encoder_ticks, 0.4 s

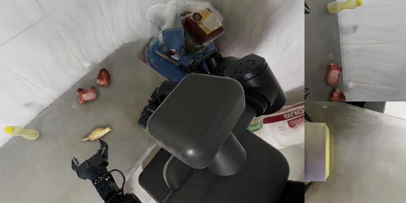R joints -32 -41 80 -134 26 73 66, 249 -77 11, -5 22 -97, 98 19 -1, 80. L joints 44 9 6 -149 10 29 -5, 356 228 170, 95 -15 -26, -16 -99 0, 107. Camera 94 105 833, 25 -30 -92, -76 -65 0
1681,1576,2960,524,2343,2874,2799,80,2552,2155,2121,351,2160,2379,1991,107

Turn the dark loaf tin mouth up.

1736,1509,2760,453,2197,2758,2825,39,2552,2155,2121,351,2160,2379,1991,107
